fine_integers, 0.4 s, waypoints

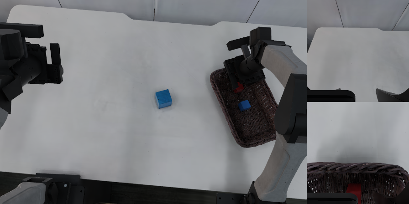R 411 -318 42, 18 7 -98, 35 -94 -1, 69. L 331 301 252, 72 0 -70, -1 -100 -1, 74. Camera 21 1 877, 35 0 -94, 5 -100 2
41147,-31759,4198,-30380,-5407,-3000,6853,33128,30125,25212,-28858,204,-12190,7400

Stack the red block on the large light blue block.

40808,-31500,3411,-30446,-5155,-2973,2453,33125,30146,25192,-28858,197,-12157,7400
